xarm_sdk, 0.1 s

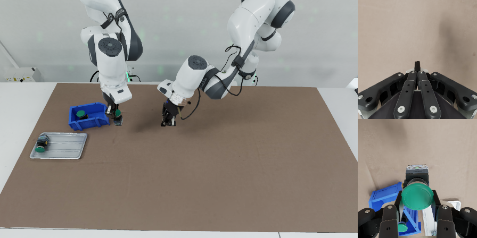R 489 -295 184, -2 -20 -98, 99 -12 0, 39. L 512 -81 136, 8 -37 -93, -97 -24 1, 0. Camera 1034 -24 881, -60 1 -80, 0 100 1
right.set_servo_cartesian([489.0, -294.6, 184.4, 180.0, 11.4, 83.1])
right.set_gripper_position(380)
left.set_servo_cartesian([511.6, -80.9, 135.8, 179.6, -22.0, -75.8])
left.set_gripper_position(0)

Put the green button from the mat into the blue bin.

right.set_servo_cartesian([453.4, -341.1, 179.2, 180.3, 9.8, 59.1])
right.set_gripper_position(4)
left.set_servo_cartesian([510.4, -80.7, 135.9, 179.6, -21.8, -76.0])
left.set_gripper_position(1)
